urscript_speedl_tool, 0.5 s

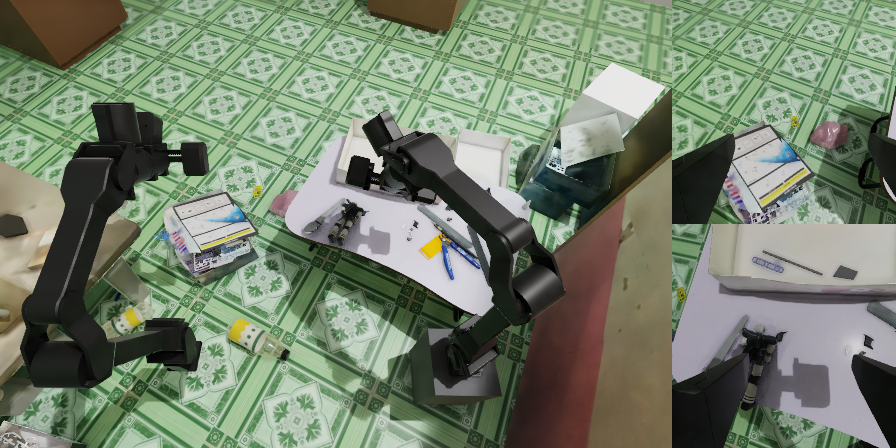R 105 652 480, -5 89 45, 97 15 -19, 67. L -343 559 501, 1 64 77, 100 0 -1, 86. Camera 837, -1 86 51, 100 1 0

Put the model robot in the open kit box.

speedl(in_tool([-0.106, -0.133, 0.139, -0.35, -0.19, 0.19]), a=5) # right
rq_move(62) # right
speedl(in_tool([0.000, 0.000, 0.000, 0.00, 0.00, 0.00]), a=5) # left
rq_move(0) # left
